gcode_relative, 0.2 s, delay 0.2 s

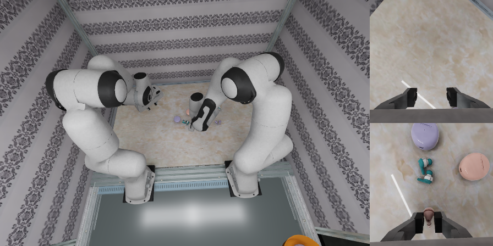R 341 -62 43, 0 1 -100, 91 -40 0, 15. L 448 234 122, 0 0 -100, 65 -76 0, 47. Camera -191 -2 981, 49 1 -87, -5 -100 -5

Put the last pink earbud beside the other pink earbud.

T1 G91 G1 X5.4 Y-6.9 Z-5.2 A0.1 B0.0 C2.2 S11.4
T2 G91 G1 X0.0 Y0.0 Z0.0 A0.0 B0.0 C0.0 S48.3
